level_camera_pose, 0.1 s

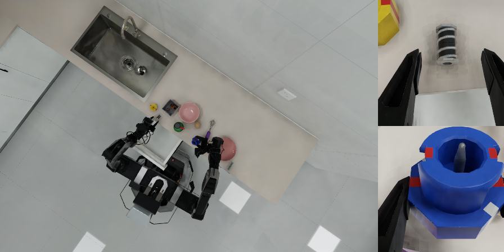R 55 1415 -17, -68 60 43, 2 -57 82, 58. L -246 1422 135, 53 57 63, 77 0 -64, 42. Camera 1478, 0 100 6, 100 0 0
R514854246432560543502443582058 L438855284553557563577500436042

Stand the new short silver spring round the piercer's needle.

R514854246432560543502443582017 L440859285552558563577500436042
